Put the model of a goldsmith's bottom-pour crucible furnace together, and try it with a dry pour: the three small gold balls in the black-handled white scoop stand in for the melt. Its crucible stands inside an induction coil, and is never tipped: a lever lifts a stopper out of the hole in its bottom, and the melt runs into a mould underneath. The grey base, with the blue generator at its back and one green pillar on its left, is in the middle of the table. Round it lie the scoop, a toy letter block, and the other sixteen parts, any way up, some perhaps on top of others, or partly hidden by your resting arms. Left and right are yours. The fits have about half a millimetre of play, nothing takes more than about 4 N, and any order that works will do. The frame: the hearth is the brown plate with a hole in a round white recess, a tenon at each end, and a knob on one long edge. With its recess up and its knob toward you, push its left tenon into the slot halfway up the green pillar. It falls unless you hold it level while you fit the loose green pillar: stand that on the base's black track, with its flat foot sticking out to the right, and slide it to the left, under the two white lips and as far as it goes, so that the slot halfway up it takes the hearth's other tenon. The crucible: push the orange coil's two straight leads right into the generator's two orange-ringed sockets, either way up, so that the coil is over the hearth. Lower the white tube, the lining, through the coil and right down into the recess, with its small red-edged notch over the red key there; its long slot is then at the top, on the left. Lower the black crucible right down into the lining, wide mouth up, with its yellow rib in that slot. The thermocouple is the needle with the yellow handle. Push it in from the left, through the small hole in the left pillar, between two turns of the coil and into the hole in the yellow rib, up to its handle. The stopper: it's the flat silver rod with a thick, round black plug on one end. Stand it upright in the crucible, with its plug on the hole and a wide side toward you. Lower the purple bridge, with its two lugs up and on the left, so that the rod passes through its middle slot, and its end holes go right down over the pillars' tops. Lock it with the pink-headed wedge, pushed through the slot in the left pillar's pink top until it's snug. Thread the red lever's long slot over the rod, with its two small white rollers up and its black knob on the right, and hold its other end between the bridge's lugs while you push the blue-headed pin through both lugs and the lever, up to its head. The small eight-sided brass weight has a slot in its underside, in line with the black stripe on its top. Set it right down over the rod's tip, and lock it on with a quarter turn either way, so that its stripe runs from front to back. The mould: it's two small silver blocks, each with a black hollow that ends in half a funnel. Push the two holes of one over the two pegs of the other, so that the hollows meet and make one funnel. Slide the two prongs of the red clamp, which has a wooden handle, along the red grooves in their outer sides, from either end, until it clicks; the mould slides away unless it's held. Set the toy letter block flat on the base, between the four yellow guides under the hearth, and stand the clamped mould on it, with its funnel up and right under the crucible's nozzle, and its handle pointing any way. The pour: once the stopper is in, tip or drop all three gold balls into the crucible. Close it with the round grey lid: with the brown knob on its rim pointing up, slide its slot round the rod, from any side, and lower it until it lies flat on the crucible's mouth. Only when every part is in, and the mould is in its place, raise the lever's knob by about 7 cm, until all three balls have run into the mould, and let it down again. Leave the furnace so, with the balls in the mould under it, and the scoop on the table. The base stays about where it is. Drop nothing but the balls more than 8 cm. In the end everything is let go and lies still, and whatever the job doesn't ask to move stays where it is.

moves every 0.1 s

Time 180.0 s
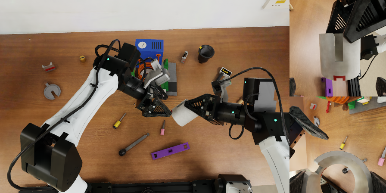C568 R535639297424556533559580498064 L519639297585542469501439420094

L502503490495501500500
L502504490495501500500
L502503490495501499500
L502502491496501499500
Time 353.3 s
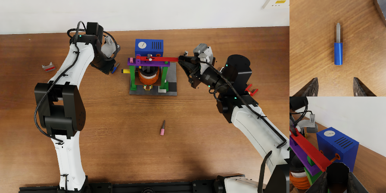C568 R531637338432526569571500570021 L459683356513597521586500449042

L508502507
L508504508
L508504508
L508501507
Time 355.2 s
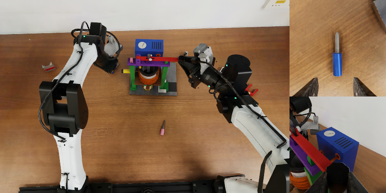C568 R531637338432526569571500570021 L461686359513596523586500448042

L503516502
L503516501
L502514499
L502513498
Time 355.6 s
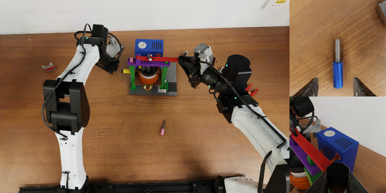C568 R531637338432526569571500570021 L462690361514596524585501448042

L501513498
L501513498
L501512497
L501510497
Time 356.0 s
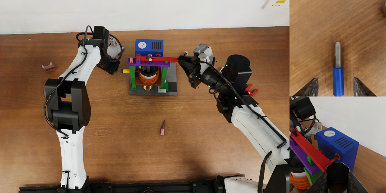C568 R531637338432526569571500570021 L462692362514596523586501448042

L501508497
L501507496
L500506495
L500505496
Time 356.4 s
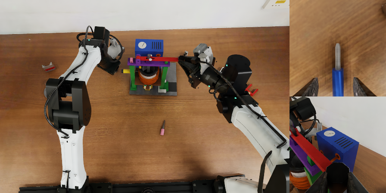C568 R531637338432526569571500570021 L462693362514596523585501448042

L500505496
L500505496
L500505496
L500505496499500500460
L500504496499500500460
L500503496499500500482
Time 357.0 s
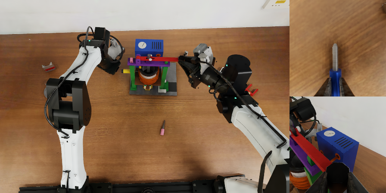C568 R531637338432526569571500570021 L462694362514596523585501448012

L500502497499500500488
L500502497499500500488
L499502497499500500488
L499502497
L500502497
L500501497
L500502497
L500502497
L499501497
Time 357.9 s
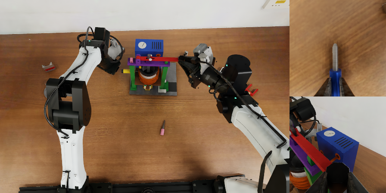C568 R531637338432526569571500570021 L462694362514596524586501448012

L500501497
L500502497
L500501497
L500501498
L500501498
hold
L500496499
L500490499
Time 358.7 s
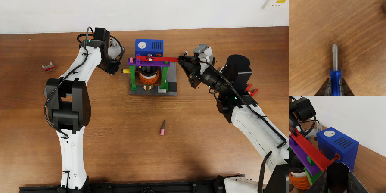C568 R531637338432526569571500570021 L462694361514596523586501448012

L500480499
L500470501
L501468507503500500490
L502465514507500499490
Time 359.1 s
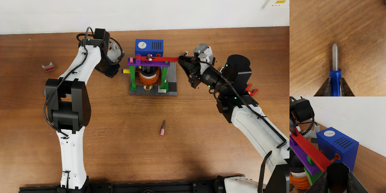C568 R531637338432526569571500570021 L462693355513598513585496448012

L505455517510499497490
L508445514511498496490
L512428509512496493490
L512429514514497493490
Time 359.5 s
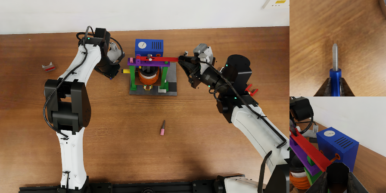C568 R531637338432526569571500570021 L463689352513599510587494450012

L514417511516496491490
L515412502514496489490
L513426502512497490490
L516422499513496489490
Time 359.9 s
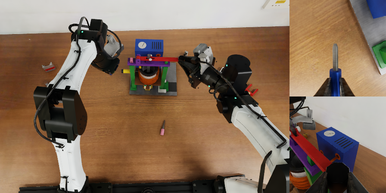C568 R531637338432526569571500570021 L465674349518597515588491454012

L518420491511495487490
L520414482510494486490
L516427490511496488490
L519431486510493485490
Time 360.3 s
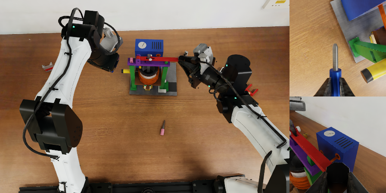C568 R531637338432526569571500570021 L469658343525595519590485458012

L522437479507490483490
L527435470504488479490
L530428467504486476490
L528430466504486476490
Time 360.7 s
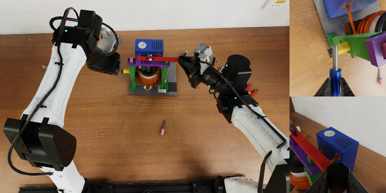C568 R531637338432526569571500570021 L474648335535592520591473468012

L526436466502487476490
L524450474501489479490
L522461482502491481490
L525474486501491480490
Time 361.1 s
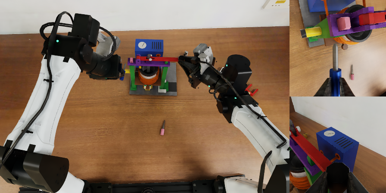C568 R531637338432526569571500570021 L481639324548585522588455483012

L528481486500491478490
L528482484498491478490
L526480484498492479490
L522477487499494481490
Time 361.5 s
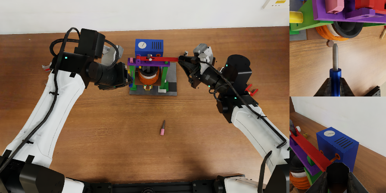C568 R531637338432526569571500570021 L488643320559578522580441496012

L516474491501496485490
L513473499503497487490
L512473506505498489490
L511473508505499490490
